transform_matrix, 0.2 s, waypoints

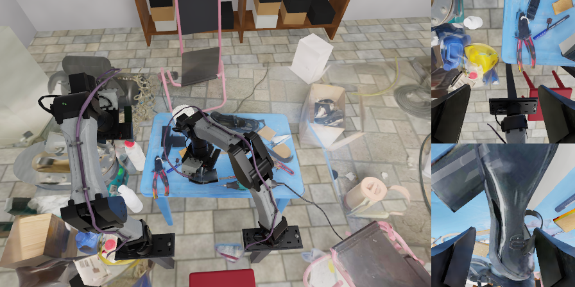R 312 -3 70, -12 -2 -99, 40 91 -6, 72. L 274 273 294, 43 -3 -90, -2 -100 3, 87. Camera -181 -24 940, 54 -2 -84, -6 -100 -1
right matrix: -0.909 0.399 -0.117 0.312 0.404 0.915 -0.018 -0.003 0.100 -0.063 -0.993 0.070; gripper: 0.072
left matrix: 0.901 -0.017 0.434 0.274 -0.004 -1.000 -0.031 0.273 0.434 0.026 -0.901 0.294; gripper: 0.087

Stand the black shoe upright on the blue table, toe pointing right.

right matrix: -0.911 0.401 -0.098 0.317 0.403 0.915 0.000 0.001 0.089 -0.040 -0.995 0.056
